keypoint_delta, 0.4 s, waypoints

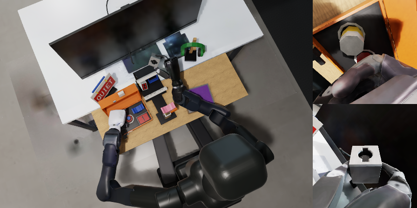R -8 1199 455, -87 4 50, 34 -68 64, 45, tips 17 87 173, 17 147 187, 0 92 117, -19 97 120, -36 104 117. L -162 1378 195, 29 95 8, -8 -6 100, 47, tips -4 87 165, -3 151 177, 10 97 113, 24 100 112, 41 104 109. Camera 1456, 0 98 20, 100 0 0

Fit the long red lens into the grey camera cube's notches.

R500500500516469529485531471t500499500i500500500m500500500 L507523501501499506502500492t500501500i500500500l500500500
